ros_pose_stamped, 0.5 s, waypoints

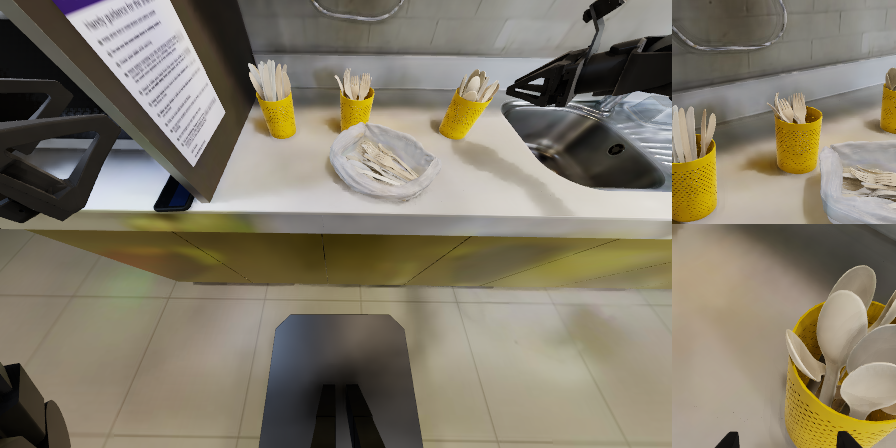R 675 -362 169, 67 56 -48, 67 -74 8, 32. L 395 266 266, 82 -57 4, -57 -82 0, 99. Base. Camera 218 26 363, 51 -1 -86, 0 -100 1
right_pose: {position: {x: 0.6746, y: -0.3624, z: 0.1693}, orientation: {x: -0.796, y: -0.329, z: -0.485, w: 0.150}}
right_gripper: {position: 0.0323}
left_pose: {position: {x: 0.3951, y: 0.2663, z: 0.2664}, orientation: {x: 0.662, y: -0.207, z: 0.687, w: 0.215}}
left_gripper: {position: 0.0988}
base: {forward: 0.0000, left: 0.0000, turn_left: 0.000}

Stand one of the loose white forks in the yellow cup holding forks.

right_pose: {position: {x: 0.6214, y: -0.2093, z: 0.1440}, orientation: {x: -0.892, y: -0.364, z: -0.268, w: -0.022}}
right_gripper: {position: 0.0324}
left_pose: {position: {x: 0.3952, y: 0.2664, z: 0.2665}, orientation: {x: 0.662, y: -0.207, z: 0.687, w: 0.215}}
base: {forward: 0.0000, left: 0.0000, turn_left: 0.001}
